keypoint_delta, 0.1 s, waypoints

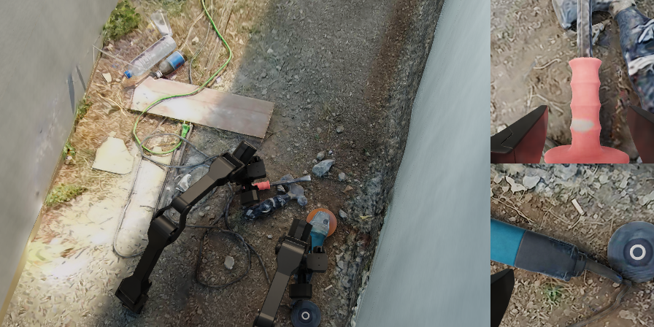R 182 1566 353, 36 93 -2, -5 0 -100, 86. L 32 1671 685, 45 88 15, 18 8 -98, 50. Camera 1764, 0 91 41, 100 0 0

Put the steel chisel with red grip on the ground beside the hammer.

R499500501501500503498500494 L520520499499500508501500496
